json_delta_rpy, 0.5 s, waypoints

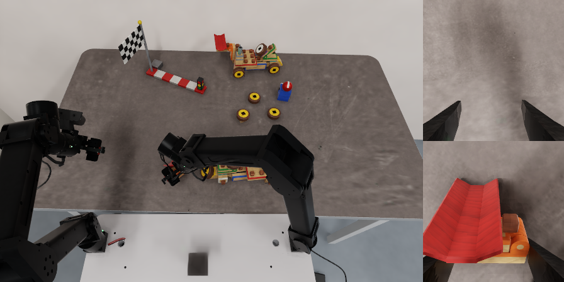R 230 58 34, 25 22 -94, 64 -77 0, 63. L 231 322 173, 41 -9 -91, -20 -98 1, 56. Camera -142 -32 836, 52 -1 -86, 0 -100 1

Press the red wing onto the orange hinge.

{"right": {"position": {"x": -0.9, "y": -1.4, "z": -0.5}, "rotation": {"roll": 0.0, "pitch": 0.1, "yaw": 0.5}, "grip": 0.86}, "left": {"position": {"x": 0.4, "y": 0.0, "z": 0.4}, "rotation": {"roll": -0.1, "pitch": -0.2, "yaw": 0.0}}}
